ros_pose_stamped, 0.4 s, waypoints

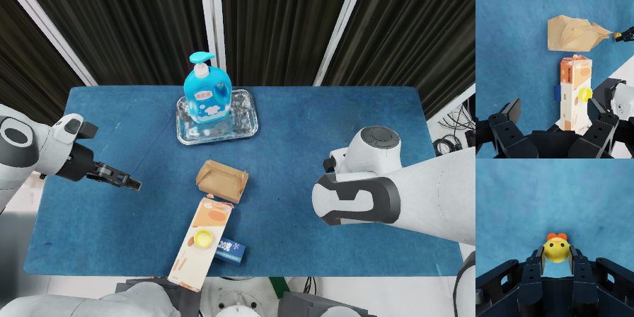R 315 -241 31, -22 -7 -97, 33 -94 -1, 29. L 284 302 186, -8 -62 -78, -19 -76 62, 82. Camera 117 19 863, 36 5 -93, 11 -99 -1
right_pose: {position: {x: 0.3153, y: -0.2408, z: 0.0313}, orientation: {x: 0.979, y: 0.168, z: -0.117, w: 0.017}}
right_gripper: {position: 0.0286}
left_pose: {position: {x: 0.2836, y: 0.3021, z: 0.1863}, orientation: {x: 0.939, y: -0.102, z: -0.005, w: 0.328}}
left_gripper: {position: 0.0824}

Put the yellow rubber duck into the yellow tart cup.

right_pose: {position: {x: 0.3130, y: -0.2264, z: 0.0645}, orientation: {x: 0.979, y: 0.160, z: -0.122, w: 0.020}}
right_gripper: {position: 0.0000}
left_pose: {position: {x: 0.2836, y: 0.3019, z: 0.1864}, orientation: {x: 0.939, y: -0.101, z: -0.005, w: 0.329}}
left_gripper: {position: 0.0825}
